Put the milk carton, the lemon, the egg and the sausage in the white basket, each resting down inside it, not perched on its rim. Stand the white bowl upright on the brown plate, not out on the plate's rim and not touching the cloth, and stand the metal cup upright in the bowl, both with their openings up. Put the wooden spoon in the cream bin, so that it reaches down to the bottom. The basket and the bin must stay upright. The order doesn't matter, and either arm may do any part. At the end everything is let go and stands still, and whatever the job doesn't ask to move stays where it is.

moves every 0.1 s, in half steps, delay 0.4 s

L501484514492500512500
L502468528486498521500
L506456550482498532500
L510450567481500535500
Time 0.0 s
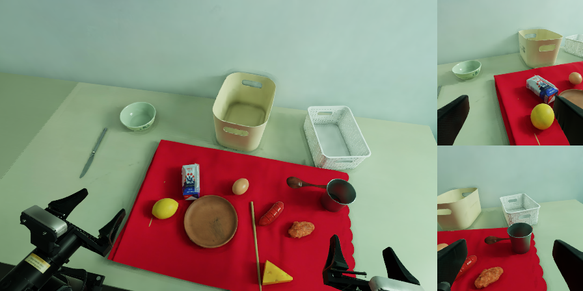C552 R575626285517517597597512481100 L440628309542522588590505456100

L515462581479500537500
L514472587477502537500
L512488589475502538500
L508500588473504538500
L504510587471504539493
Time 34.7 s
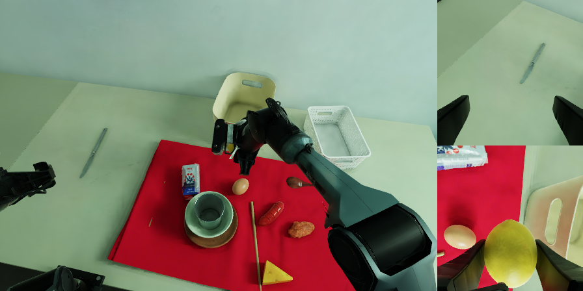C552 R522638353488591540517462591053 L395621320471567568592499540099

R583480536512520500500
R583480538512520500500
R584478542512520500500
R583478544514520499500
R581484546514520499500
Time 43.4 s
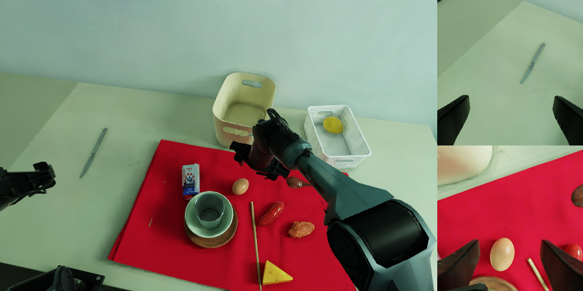C552 R529652342498598520583513446070 L395621320471567568592499540099

R483520475487512499500
R485520477489510498500
R485518479489510498500
R486518480489510498500
R488518480489510498500
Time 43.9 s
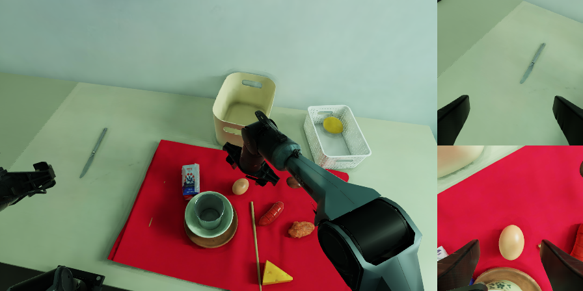C552 R524653339498599517577512438070 L395621320471567568592499540099

R492518481491506498500
R497516484493504497500
R501516485493502495500
R501516487493500495500
R503516487493500495500
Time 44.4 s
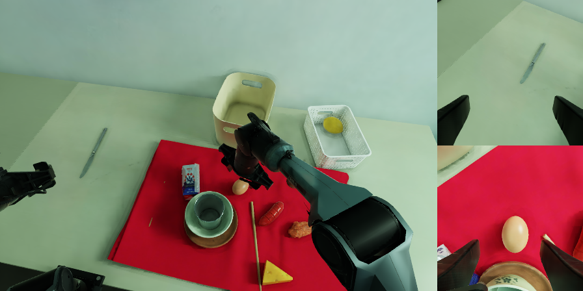C552 R521654338497599514573512433070 L395621320471567568592499540099

R503514487493500495500
R504510489495500497500
R503508493
R503506495
R503506495
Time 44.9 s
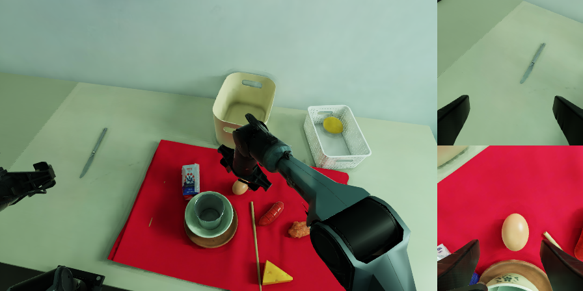C552 R521655337498599513573510432070 L395621320471567568592499540099

R504504497
R502502498
hold
hold
R500524502491500496505
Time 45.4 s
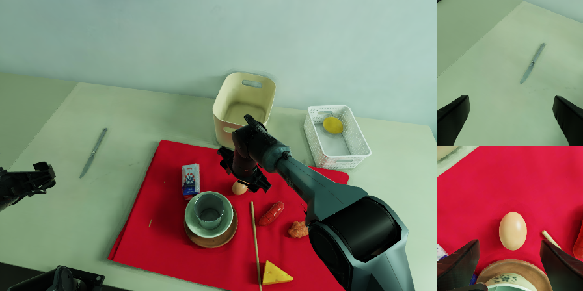C552 R521656336499599512573509432070 L395621320471567568592499540099

R501546506484498493505
R502562510486498493500
R500564510493500497500
R498538511500500500495
R497514513505500503495
R497502513505500503492
R498498511505500503492
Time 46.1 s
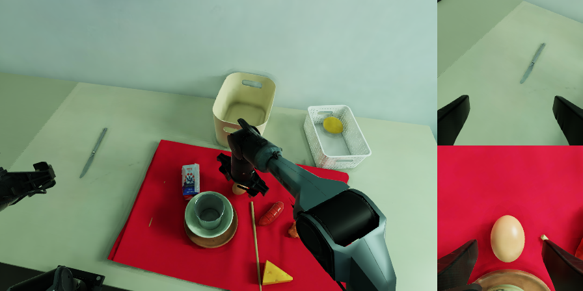C552 R521664335503600503573500431074 L395621320471567568592499540099

R500498508502500502492
R500498508502500502492
R500498508502500502492
R500498508502500502492
R499498506502500502492
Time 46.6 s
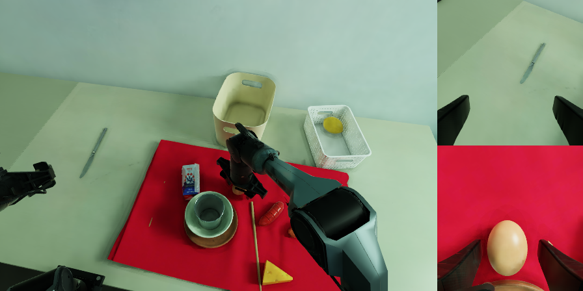C552 R521668335503600502573499432062 L395621320471567568592499540099

R499498504502500502492
R498498502500498502492
R500498502500498500492
R500498500500500500492
R498498500500500500492
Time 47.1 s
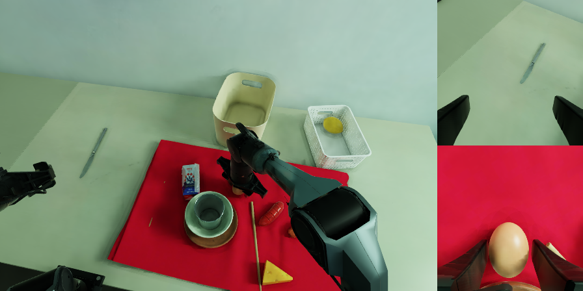C552 R521668336503600503573500431047 L395621320471567568592499540099

R498498500500500500495
R498498498500500500495
R506482499500502500506
R514466499
R535452509503506505500
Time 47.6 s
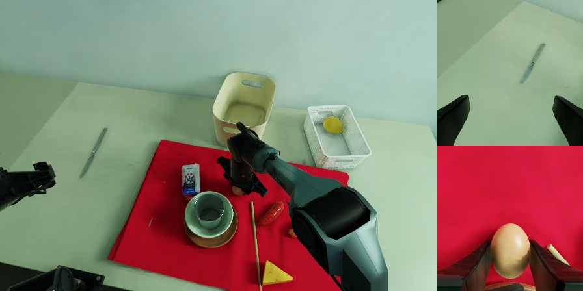C552 R521668336503600504573501432041 L395621320471567568592499540099

R555440517508512509500
R567442527511516512500
R574454530511518512500
R574462530511518512500
R572464534513518512500
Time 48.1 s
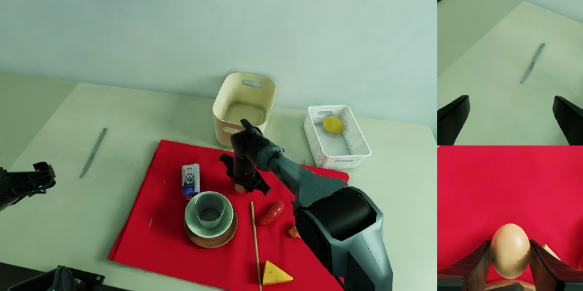C552 R525663338501600506571504430041 L395621320471567568592499540099

R569462535515516511500
R567460537517516511500
R566458541516516509500
R564456544516516509500
R563452548516514509500
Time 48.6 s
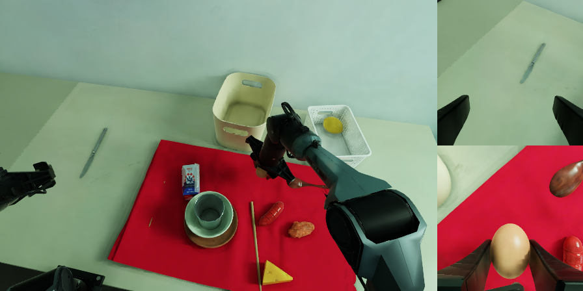C552 R541655345495599513560513421041 L395621320471567568592499540099

R564452550518514507500
R564454550516514507500
R563462548513512505500
R565470546511512506500
R566476543511510504500
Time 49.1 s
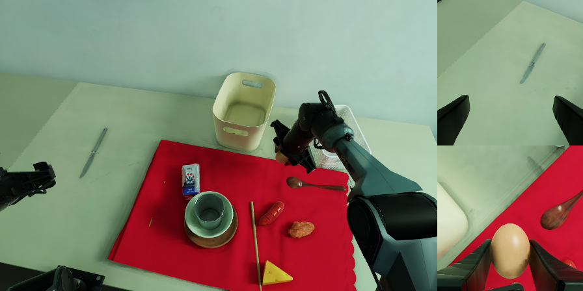C552 R555648354491597524549525416041 L395621320471567568592499540099

R567480545511510504500
R567484545509510504500
R567488545509510504500
R567494545509510504500
R569496545511510502500
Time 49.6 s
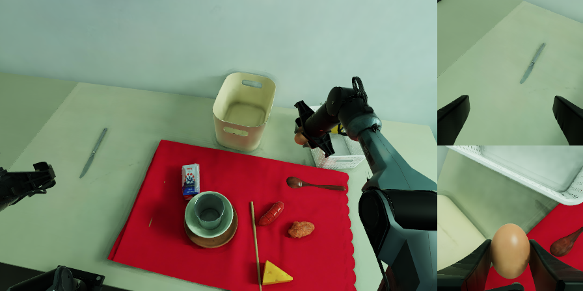C552 R569642365491593535540535415041 L395621320471567568592499540099

R569502545511510502500
R568508543509510502500
R564522544507508503500
R562534542507508503500
R543554538504506501500
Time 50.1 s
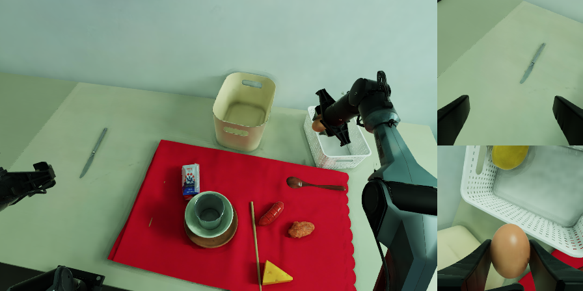C552 R584641376493590542532542415041 L395621320471567568592499540099

R526566535500504502500
R509546525
R496542521
R491538516
R488536519
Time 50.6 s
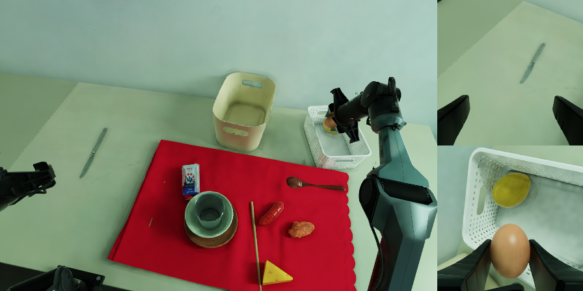C552 R595649383495589546526545415041 L395621320471567568592499540099

R489524517
R487518515
R487516515
R486518513
R488518511
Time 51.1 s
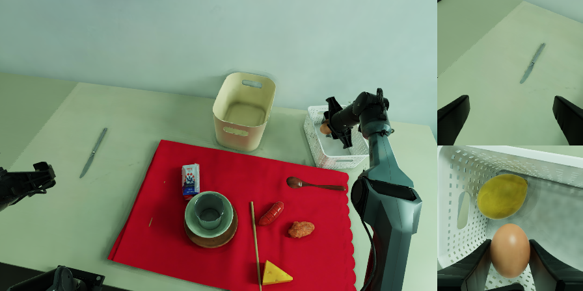C552 R596660386495590544525544414041 L395621320471567568592499540099

R488514511
R488514509
R488518509
R488520509
R489514506
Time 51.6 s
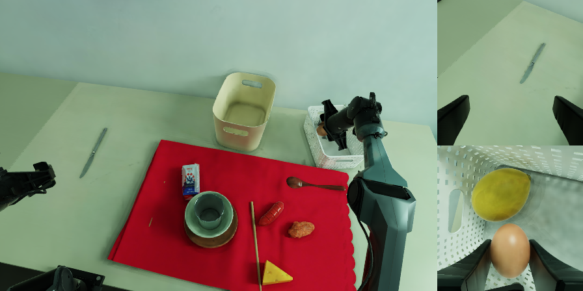C552 R595664388495589545525545414041 L395621320471567568592499540099

R491504506
R493496506
R495494505
R495494505
R495496503
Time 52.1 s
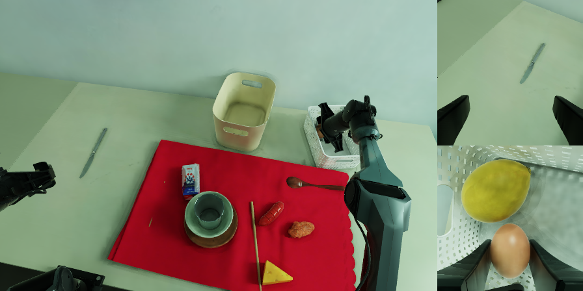C552 R594667389494589545525545414041 L395621320471567568592499540099

R496498501
hold
hold
R500492502
R500492502
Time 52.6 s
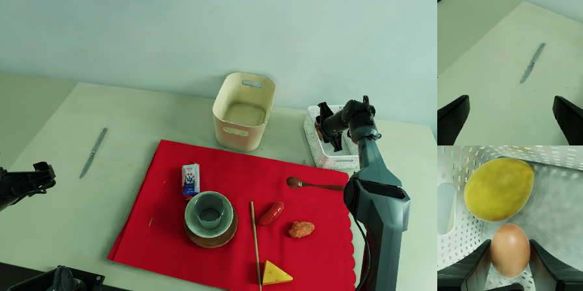C552 R593667389494589546525545414041 L395621320471567568592499540099

R500492502
R500492502
R500494502
R500494502
hold
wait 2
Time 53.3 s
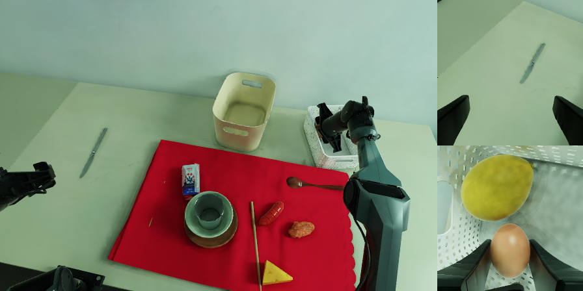C552 R593668389494589546525546414041 L395621320471567568592499540099

R499502496
hold
hold
R500504498
R500506498
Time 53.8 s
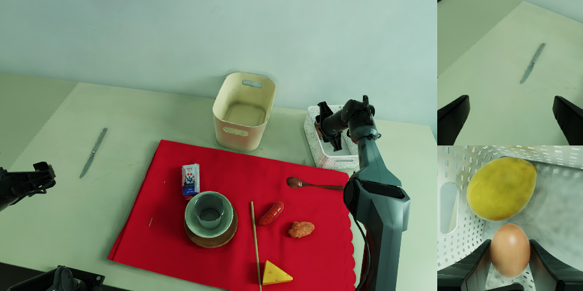C552 R593667390494589546525546415041 L395621320471567568592499540099

R500506498
R500506498
R500504498
hold
hold
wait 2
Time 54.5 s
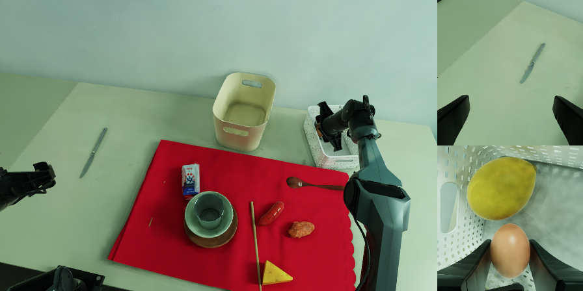C552 R593667389494589546525546415041 L395621320471567568592499540099

R500500502500502500514
R500500500500502500508
R503480493
R505462485
R507440474
R509426465
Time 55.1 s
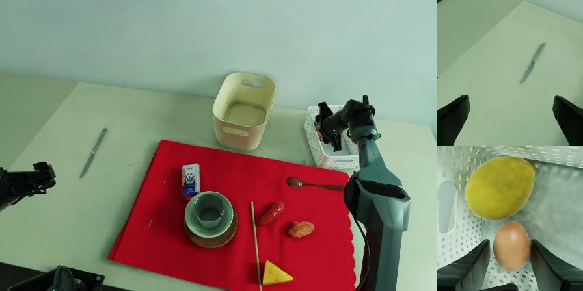C552 R593667389494589546524546414051 L395621320471567568592499540099

R506424458498498500500
R505426454
R495434448494498501500
R486440444494498501500
R470456437490494502500
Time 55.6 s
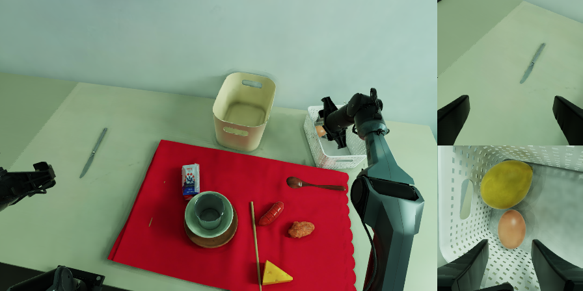C552 R592655385495589546525546415049 L395621320471567568592499540099

R458468433490492500500
R447484433488490500500
R439496435487488499500
R440506437487488499500
R444512436489488496500
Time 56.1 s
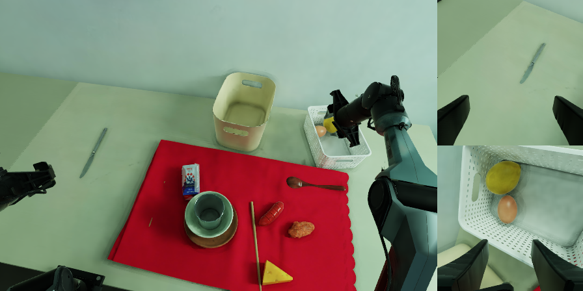C552 R590642373494590543526543413049 L395621320471567568592499540099

R449516439489488496500
R451518441491488496500
R453520440489488494500
R452524438489488494500
R454526438489488494500
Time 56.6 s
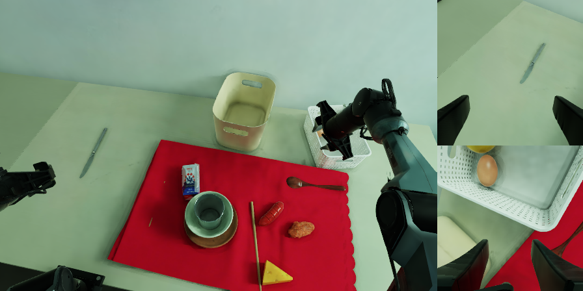C552 R576642359490594533533534412049 L395621320471567568592499540099

R454530438489488494500
R455532440489488494500
R457532440489488494500
R456534438486486493500
R456534438486484493500
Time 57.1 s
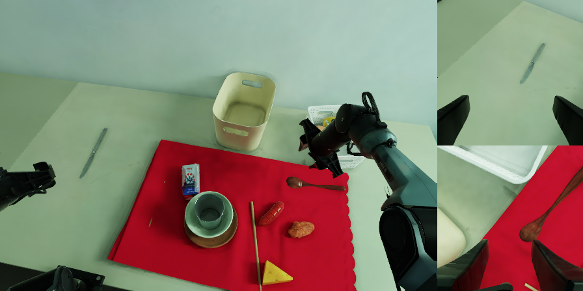C552 R566646345490597523542525413049 L395621320471567568592499540099

R456534438486484493500
R460534443486484493500
R465530452488484492500
R471524461490486492500
R485516477492492493500
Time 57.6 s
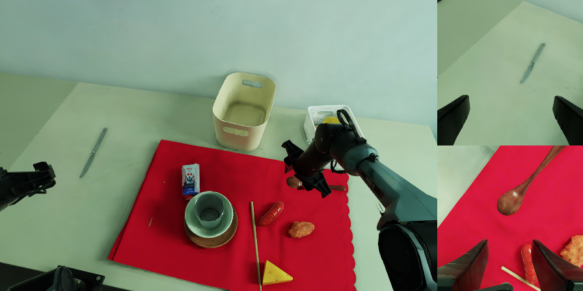C552 R556652333491599513552516416049 L395621320471567568592499540099

R488514480495494495500
R490514480493494495500
R491516477493494495500
R492514481493494495500
R494514483495496495500
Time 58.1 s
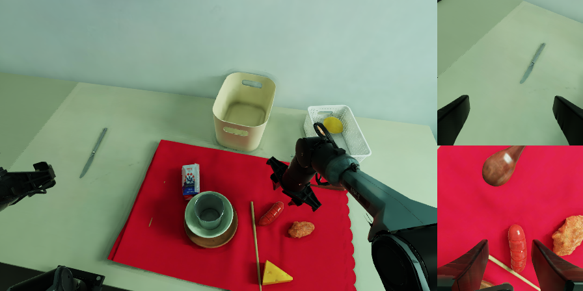C552 R549656324494600506560508421049 L395621320471567568592499540099

R494514483495496495500
R494516483493496495500
R494514483493496495500
R497512486495496495500
R500512490495498497500
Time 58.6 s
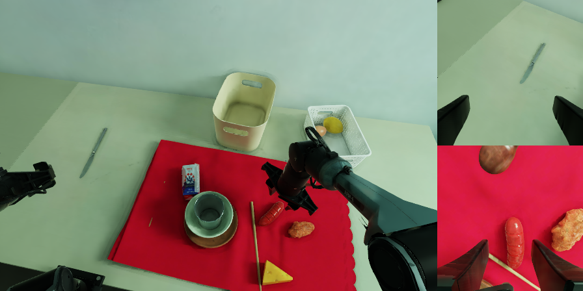C552 R547658321496600503564505423049 L395621320471567568592499540099

R503510493
R505510495
R505510495
R505510495
R503508495
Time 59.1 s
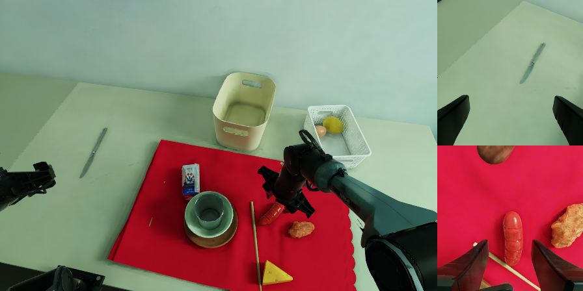C552 R545659320497600502566503425049 L395621320471567568592499540099

R503508495
R504506497
R502504498
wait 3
R500522498
R500544498
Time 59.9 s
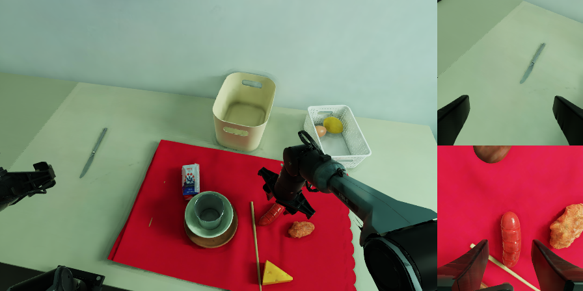C552 R546660319498600500566502425049 L395621320471567568592499540099

R498562500
R497566507
R498544509504500499495
R498520509504500499495
R496504509504500501491
R495500507504500501491
R497498505504500501491
